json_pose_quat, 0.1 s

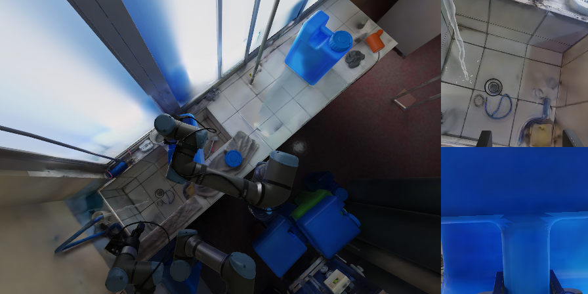R 501 -170 427, 0 0 -100, -55 -83 0, 33. L 327 284 358, 43 -13 -90, 16 -96 21, 57. Camera 216 -193 1378, 14 -12 -98, -67 -75 0
{"right": {"position": [0.501, -0.170, 0.427], "rotation": [0.001, -0.957, 0.290, 0.003], "gripper": 0.033}, "left": {"position": [0.327, 0.284, 0.358], "rotation": [0.089, 0.968, 0.102, 0.210], "gripper": 0.057}}

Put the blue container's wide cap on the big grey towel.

{"right": {"position": [0.499, -0.091, 0.428], "rotation": [0.000, -0.972, 0.234, 0.003], "gripper": 0.000}, "left": {"position": [0.344, 0.357, 0.386], "rotation": [0.034, 0.971, 0.089, 0.220]}}
